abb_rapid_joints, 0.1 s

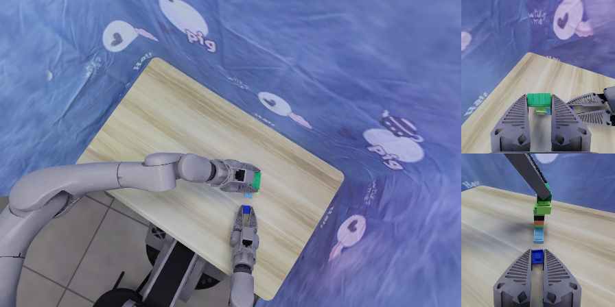R joints -99 -12 -5 -141 1 -66 10, 434 -155 32, 67 21 -71, 30 -95 0, 30. L joints 5 31 75 -94 -55 53 -20, 549 -128 143, 19 -60 -78, -95 -31 1, 61. Camera 498 -51 1012, 11 5 -99, 43 -90 0
T_ROB_R: MoveAbsJ [-99.0,-12.0,-4.5,-141.4,1.1,-66.0,9.9], vmax, fine, tool0;
T_ROB_R: g_MoveTo 29.7;
T_ROB_L: MoveAbsJ [4.6,30.6,74.5,-94.5,-54.7,53.1,-19.6], vmax, fine, tool0;
T_ROB_L: g_MoveTo 61.2;

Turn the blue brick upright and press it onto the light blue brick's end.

T_ROB_R: g_MoveTo 23.3;
T_ROB_L: g_MoveTo 55.1;
